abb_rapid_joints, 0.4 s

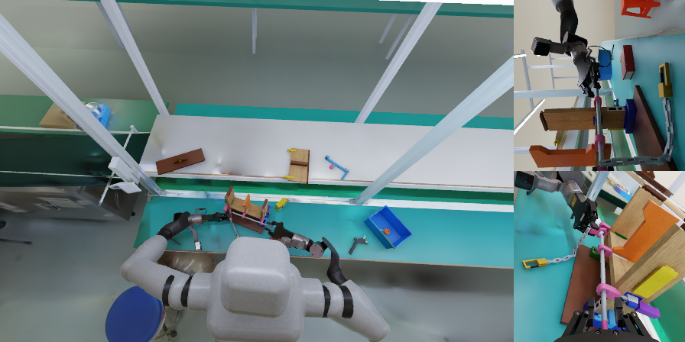R joints -23 43 -18 -112 -5 -20 27, 301 -53 110, 42 87 -25, 83 -26 49, 25. L joints -21 53 56 -68 86 -49 66, 345 158 95, 15 -99 0, 0 0 -100, 12. Camera 12 8 1196, 49 1 -87, 6 -100 2
T_ROB_R: MoveAbsJ [-23.1,43.2,-17.6,-111.9,-4.8,-20.0,27.0], vmax, fine, tool0;
T_ROB_R: g_MoveTo 24.6;
T_ROB_L: MoveAbsJ [-20.5,52.6,56.0,-68.0,85.7,-48.8,65.7], vmax, fine, tool0;
T_ROB_L: g_MoveTo 11.5;

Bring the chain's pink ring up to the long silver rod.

T_ROB_R: g_MoveTo 25.9;
T_ROB_L: MoveAbsJ [-19.4,52.6,55.4,-70.5,83.8,-47.8,62.7], vmax, fine, tool0;
T_ROB_L: g_MoveTo 0.0;
